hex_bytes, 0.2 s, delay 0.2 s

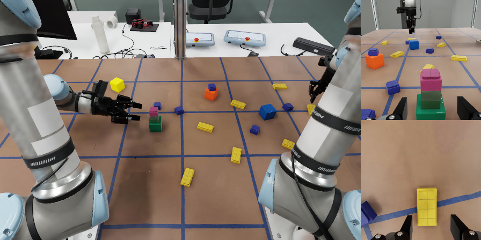R 600 609 694, 1 100 0, 97 -1 -23, 49. L -163 574 596, 97 26 2, 2 0 -100, 62. Camera 668, 0 72 69, 100 1 0

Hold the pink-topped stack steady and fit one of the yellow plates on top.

7FD7F38808008008007068047FF8CC7FA7FF8094CC
